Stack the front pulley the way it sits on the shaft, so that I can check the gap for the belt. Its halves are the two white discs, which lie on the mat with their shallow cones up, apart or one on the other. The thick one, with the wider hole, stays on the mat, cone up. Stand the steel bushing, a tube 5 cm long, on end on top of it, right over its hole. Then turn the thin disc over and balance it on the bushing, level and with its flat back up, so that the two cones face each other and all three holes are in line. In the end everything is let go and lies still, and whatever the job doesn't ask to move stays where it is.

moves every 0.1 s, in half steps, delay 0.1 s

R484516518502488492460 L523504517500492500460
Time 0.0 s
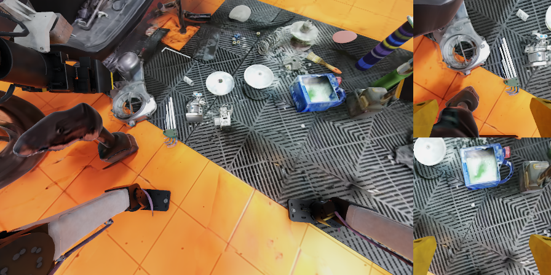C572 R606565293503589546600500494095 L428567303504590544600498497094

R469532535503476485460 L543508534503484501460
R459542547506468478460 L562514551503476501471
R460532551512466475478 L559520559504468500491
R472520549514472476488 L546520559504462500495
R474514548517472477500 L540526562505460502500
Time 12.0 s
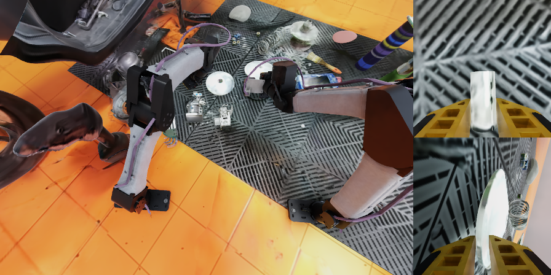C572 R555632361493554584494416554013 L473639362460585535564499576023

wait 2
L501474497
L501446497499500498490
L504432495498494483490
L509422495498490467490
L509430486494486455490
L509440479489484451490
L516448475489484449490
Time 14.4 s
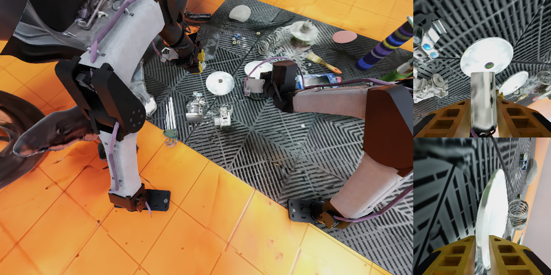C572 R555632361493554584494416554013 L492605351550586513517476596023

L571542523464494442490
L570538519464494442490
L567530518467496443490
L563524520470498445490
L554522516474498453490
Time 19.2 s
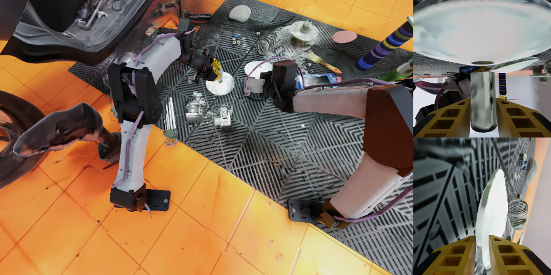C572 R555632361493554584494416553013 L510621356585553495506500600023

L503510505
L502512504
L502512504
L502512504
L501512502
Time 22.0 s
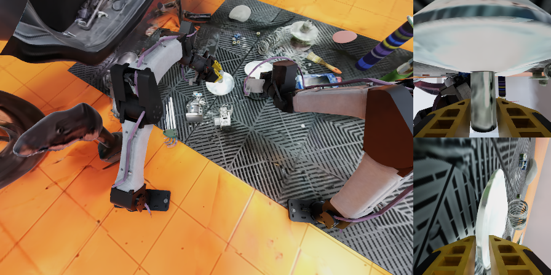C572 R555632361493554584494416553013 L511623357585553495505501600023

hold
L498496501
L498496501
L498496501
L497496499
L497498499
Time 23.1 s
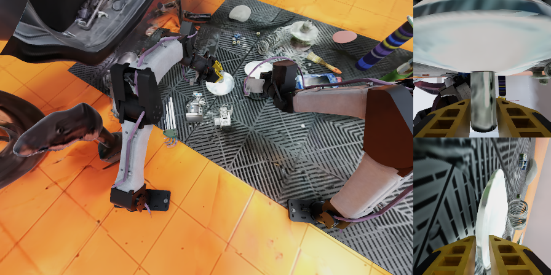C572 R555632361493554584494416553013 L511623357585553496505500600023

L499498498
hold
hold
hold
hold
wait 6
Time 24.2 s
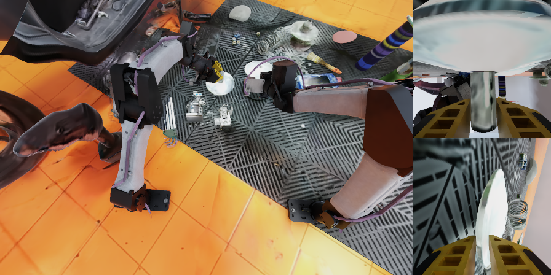C572 R555632361493554584494416553013 L511623356585553495505501600023

hold
R498498501 L499498503
R499496503503500501490
R499496503
R499496503
R499496503
R499496503
R499496503 L500500500500500500514
R499496503
R499496503
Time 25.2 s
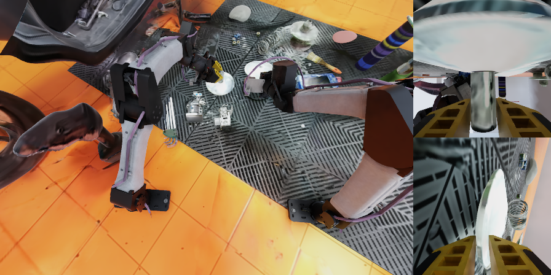C572 R555632361493554584494416553013 L511623356585553495505501600036

R499496503 L500500500500500500488
R499496503 L500500500500500500488
R499496503 L500498500500500500493
hold
hold
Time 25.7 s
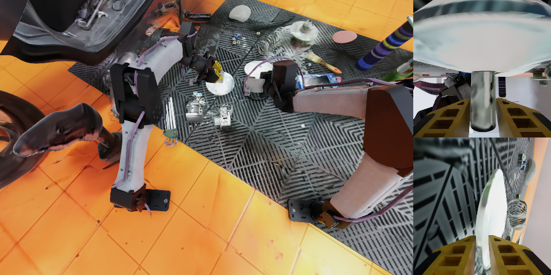C572 R555631361493553585494415553012 L511623356584553495505501600024

hold
L500498500502500499508
L500498500502500499508
L500500500
hold
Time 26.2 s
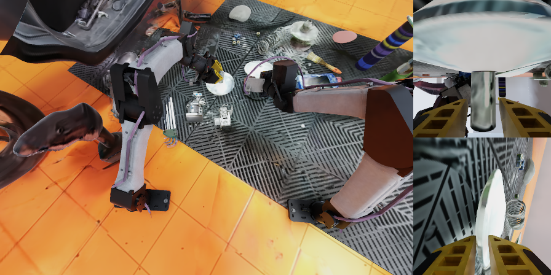C572 R555631362493553585494415552012 L511623356585553495505501600032

hold
hold
L500500500500500500514
L500502500500500500514
L500502500500500500507
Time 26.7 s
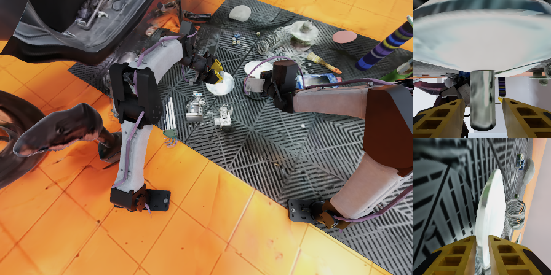C572 R555631362493553585494415552012 L511623356585553496505501600045

hold
hold
hold
R501494497 L487492500498500501509
R503484496497500499490 L475482500498500501509
R503472496 L459466500
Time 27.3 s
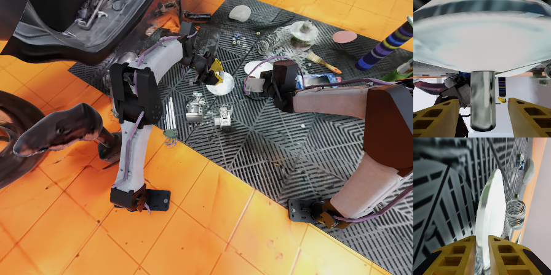C572 R555631362493553585494415552012 L511623356584554495505502600054

R501462497 L441450505504502500500
R499450498 L442444502521504498500
R498440501503498501490 L450446491534508495500
R496422497508496502490 L471452475545512494500
R495410491513494502490 L487452475555514493500
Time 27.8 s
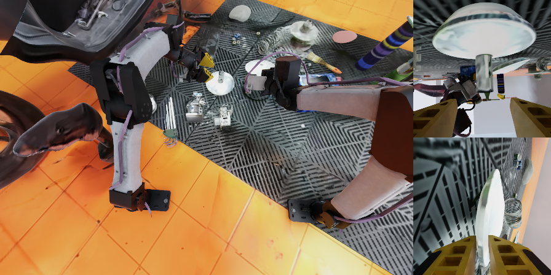C572 R555625361493553584494415553012 L499615354584554500505493600054

R487404473515492503490 L500462479558514494500
R482410455517490502490 L508468485558514494500
R482436450512490501490 L512478496552512495500
R469458439512490501490 L517480493550510496500
R463468431514488501490 L518480490550510496500
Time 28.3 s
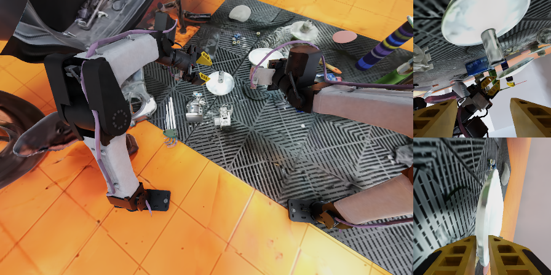C572 R553609355489544589495410544012 L499609348586550509510466594054

R467474431514490501490 L515482490546508496500
R467466431517492502490 L516474491548508497500
R471454434522494504490 L516472491551508497500
R477452440523496506490 L514478492546508498500
R476450438525496505490 L516476491548508497500
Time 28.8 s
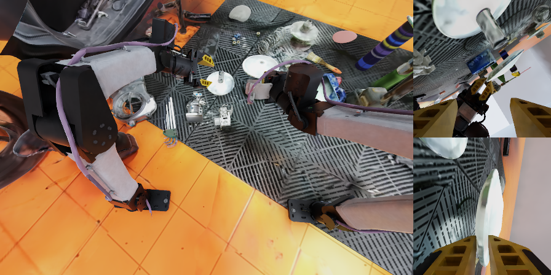C572 R546607339481540590492408539012 L501605342588545515513447584054

R475452436525496505490 L515476490551508497500
R479458441522498504490 L513478491546508498500
R476460435522498504490 L515474490551508497500
R477458433523498506490 L516470491553508497500
R483462439521498505490 L513476491548506497500
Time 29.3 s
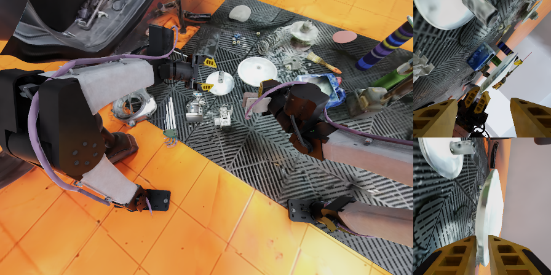C572 R540601325475529592492404528012 L502602336590539521515429569054

R482460437521498505490 L516470487553508497500
R483460439522500506490 L515468485557508496500
R490470453518502504490 L513472491548506497500
R498480476513504502490 L515468490553506497500
R507486496508506502490 L516464487559506495500
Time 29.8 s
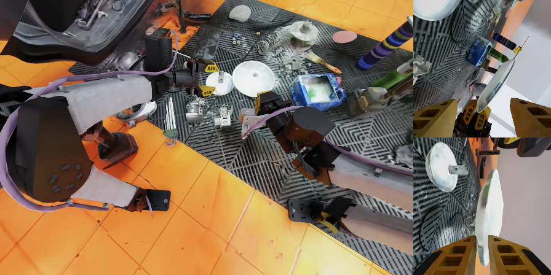C572 R535596314470520593494402519012 L504598331591532525516415551054

R510492501505508502490 L516466480562508496500
R510496501504506500490 L517462482559508495500
R507496501 L515462490554506496500
R507496501 L511472499542504498500
R504498500 L508476502538502498500
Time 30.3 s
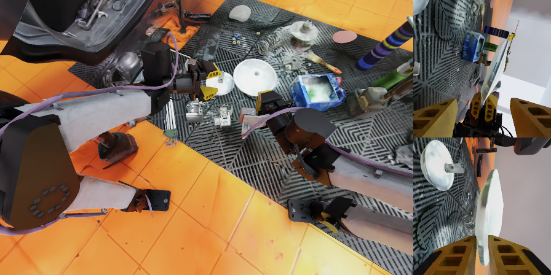C572 R536595314472518594494402517012 L506594325593523527516405528054

L507480501535502497500
L509482495533502498500
L511480494533502498500
L511478494535502497500
L508478498533502498500
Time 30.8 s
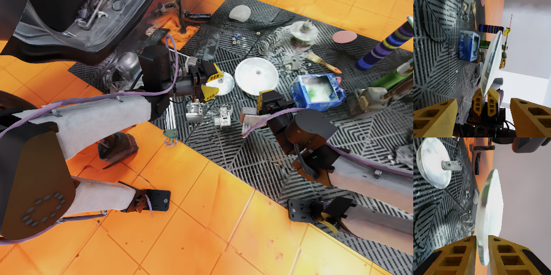C572 R537595315474517595495401516012 L507592323594519528515402516054

L506484503527500499500
L507486508522500499500
L506490506518500499500
L504492507515500499500
L504494507513498500500
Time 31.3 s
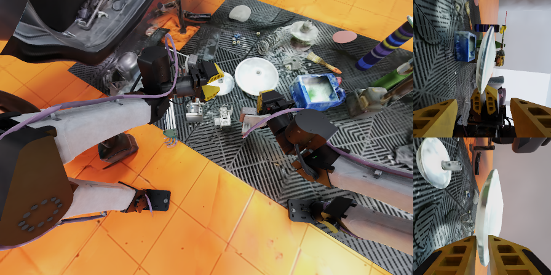C572 R537595315474517595495401516012 L507591322595517528515402510054

L504494507513498500500
L504496507511500499500
L503498505507500501500
L502502504
L502506504
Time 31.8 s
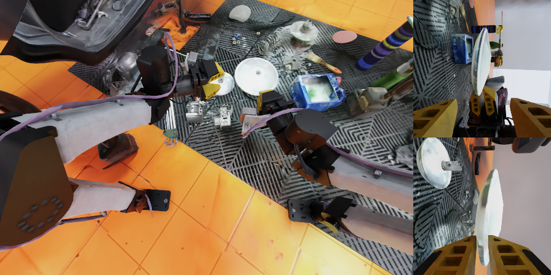C572 R537595314473517595495401516012 L507589323595515529514401504054

L502506504
L501506502
L501506502
L501506502
L501506502
L501504502
hold
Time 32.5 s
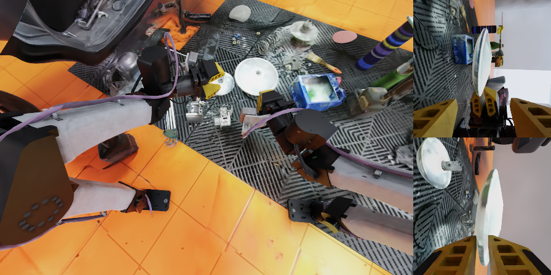C572 R537595314473517595495401516012 L507590323594515529514401504054

hold
hold
L521508505506500490500
L541514508514500479500
L558518510518502470500
L554512507520500466500
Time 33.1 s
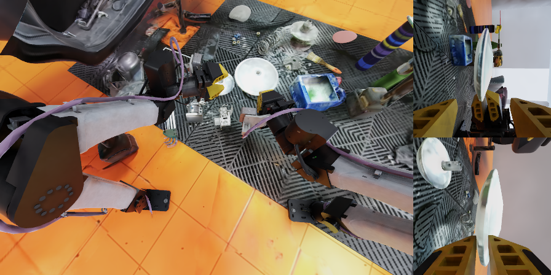C572 R537595314473517595495401516012 L513595324596509528510400501054

L537488510521498468500
L525468509521496472500
L521460509517496477500
L521466509515498481500
L522472511509498486500
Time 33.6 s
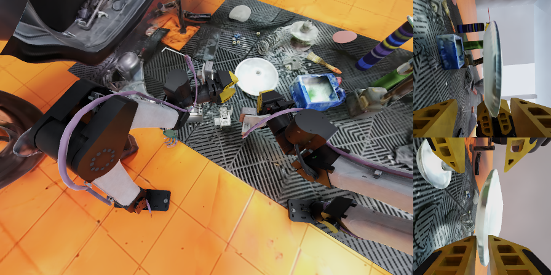C572 R537595314473517595495401516012 L520597325596496527498400494054

L517478511506498490500
L514480509503498494500
L515484510503498494500
L515488510
L515492510
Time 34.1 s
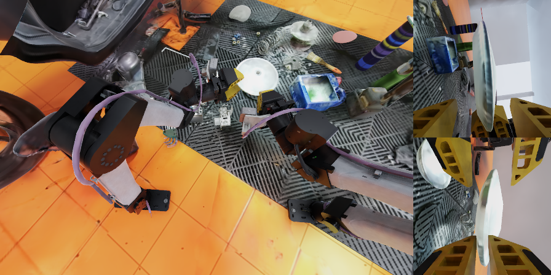C572 R537595314473517595495401516012 L524595326596492527494401490054

L509492509
L504492507
L499492507499498498494
L498494505499498498494
L498494505
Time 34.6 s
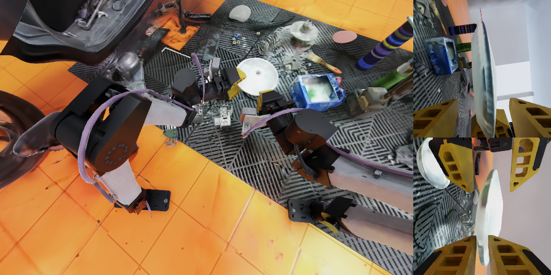C572 R537595314473517595495401516012 L526595326596491527494401490049

L498494505
L500494504
L500496504
L499498503499500498484
L498500501499500498484
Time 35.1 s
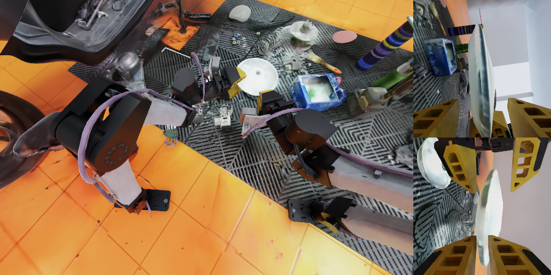C572 R537595314473517595494401516012 L526594327596491528493401490041

L498500501500500500491
hold
hold
hold
L500500500500500500486
L500500500500500500486
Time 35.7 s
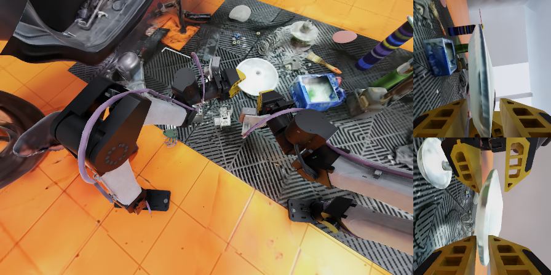C572 R537595314473517595494401516012 L526594327596491528493401490026

L500500500500500500492
hold
hold
hold
L501500497500500500479
hold
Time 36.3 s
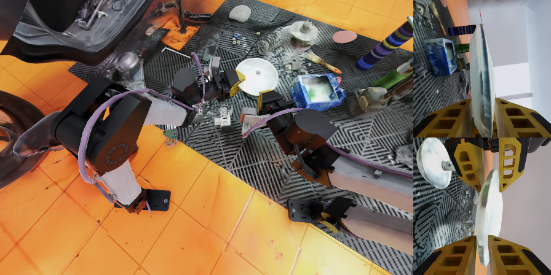C572 R537595314473517595495401516012 L526595327596491528493401491022

hold
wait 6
R500500500500500500519
R500502500500500500519
R500502500500500500536
R502510499496500497521 L500492500
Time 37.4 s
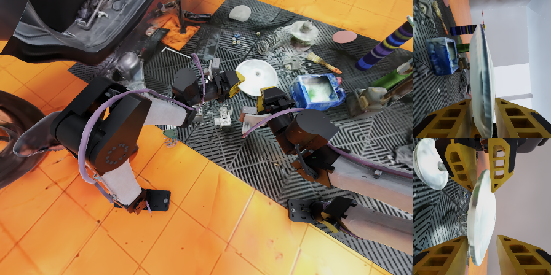C572 R537593315473514595497401514039 L526596327596493528494400493022

R502516499495500496511 L500488500505500497490
R502520499492500493500 L500482500507500496490
R502520499493500495500 L500482500507500496490
R502520499493500495500 L498482501507500496490
R508512482495500496500 L500482500507500496490
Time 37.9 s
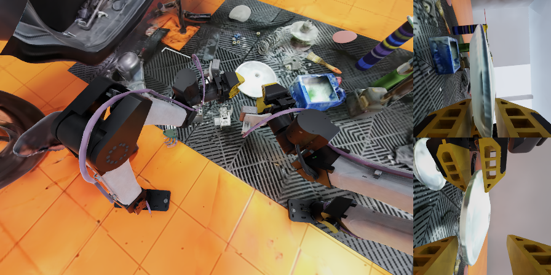C572 R537593315473515595496401514049 L526597327596493528495400494022

R512506464 L500482500507500496490
R518498445 L500484500507500496490
R523492433 L500486500505500497490
R528496437 L500490500
R528504442495504498500 L500492500
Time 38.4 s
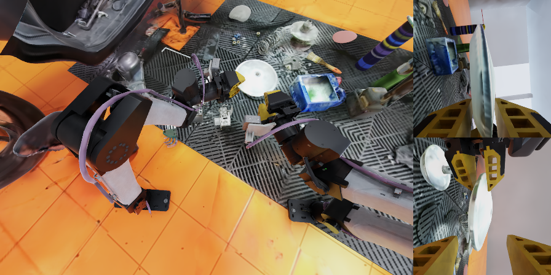C572 R538591306471514595496401514049 L526596327596492528494401492022

R524514464494506497500 L501494502526498506490
R517518482494506497500 L501496502551494514490
R515522494494506497500 L501496502586490524490
R512522496494504497500 L501496502610488531490
R509518495495504498500 L501496502632486538490
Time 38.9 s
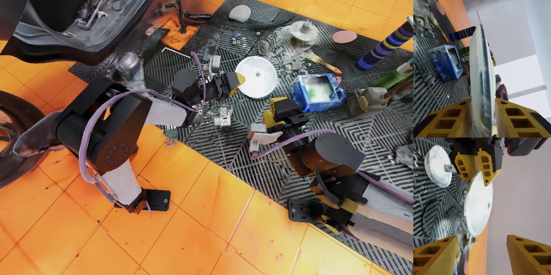C572 R540590301472515595495401514049 L526595327596491528503408461022

R509514495 L501496502648484543490
R507510496 L501496502656482545490
R504504498 L500494500662482547490
L500494500662482547490
L500496500663482548490
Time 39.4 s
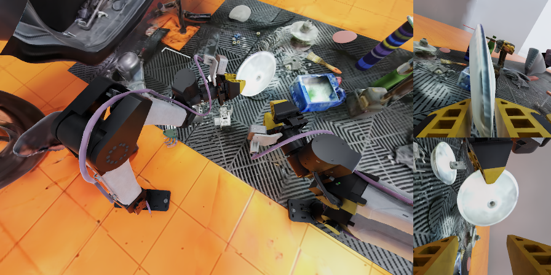C572 R541593300473517595495402517049 L526595327596491527525477406022

L500496500664482547490
L500496500664482547490
L500494500662482547490
L500496500659482546490
L500498500649482544490
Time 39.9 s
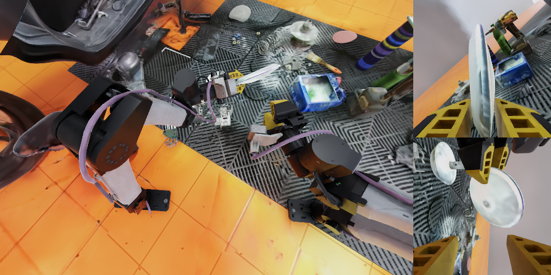C572 R541592300473517595495402517049 L526594327596491527525571434022

L502498499641484542490
L502500499620486537490
L502502499604488532490
L485508519566494526490
L469514539534500520490
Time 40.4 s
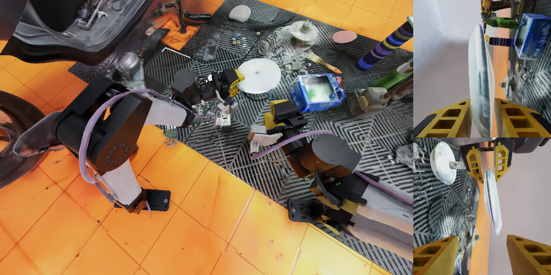C572 R541592300473517595495402517049 L526594327596491527508600502022

L455520556510506518490
L441532573495506516490
L448546564486506517490
L455558556478510519490
L460560551474514519490
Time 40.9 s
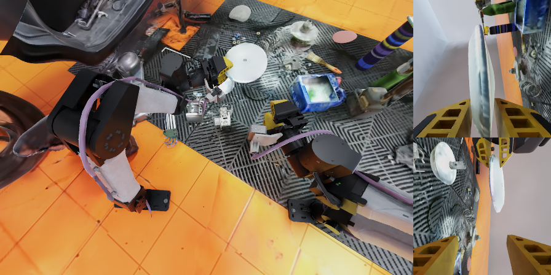C572 R541592300473517595495402517049 L514593341596494529502599513021

L459554550473516517490
L457560546473516517490
L457566542472514515490
L464570531472512515490
L474570519471512513490
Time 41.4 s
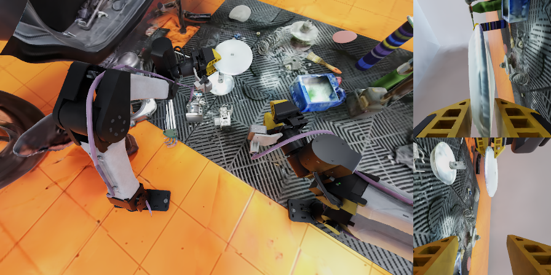C572 R541592300473517595495402517049 L506597352597502525495599509021

L487556505473512510490
L492552498476512506490
L493550495478510505490
L491550496480510504490
L489550497480508504490
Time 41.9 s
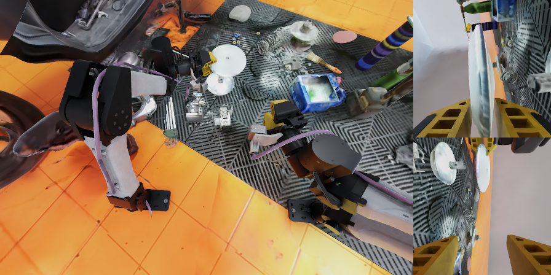C572 R541592300473517595495401517049 L504603354597506523492599506021

L489546497480508504490
L489544497479508502490
L491542496480508502490
L493540495480508502490
L493534492480508502490
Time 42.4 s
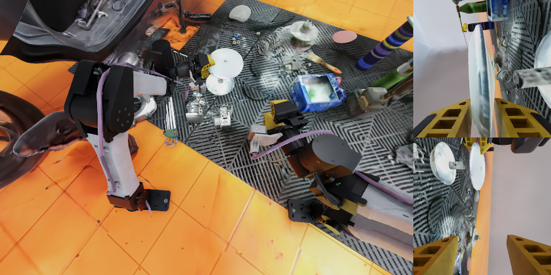C572 R541592300473517595495401516049 L502607355597508523491599505021

L495526491483508502490
L497520490483510502490
L497520490482510501490
L497522490482508501490
L496524488480508502490
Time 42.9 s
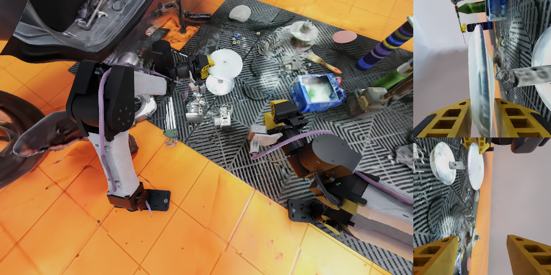C572 R541592300473517595495401516049 L502607355597508522491599506021

L497524490480506502490
L498522492482504501490
L500516496487502500490
L501508497491502500490
L501502497
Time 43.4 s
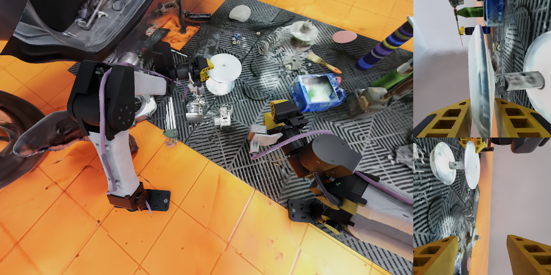C572 R541592300473517595495401516049 L502611354598510519490599498021

hold
hold
hold
L498500501
L494500501
